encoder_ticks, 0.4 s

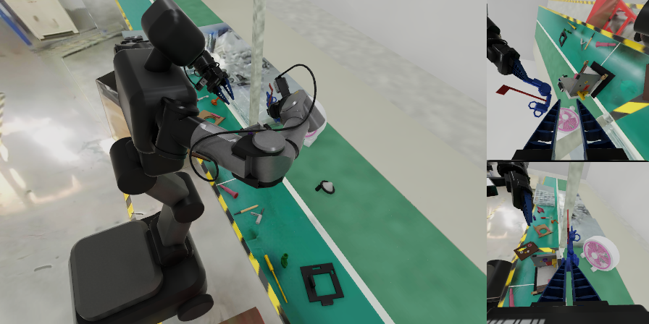R joints -70 -81 59 -104 44 -44 21, 420 -76 361, 18 81 -55, 98 -9 18, 8. L joints 0 67 5 -135 -75 -54 23, 303 118 310, 26 -80 -54, -44 39 -81, 30. Camera -130 -892 1081, 31 62 -73, 90 -43 1
1253,1124,2724,865,2550,1546,2287,8,2053,2816,2105,512,1191,1431,2309,30

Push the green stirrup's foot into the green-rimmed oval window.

1045,1312,2842,1095,2715,1311,2372,0,2260,2710,2125,559,1287,1466,2274,31
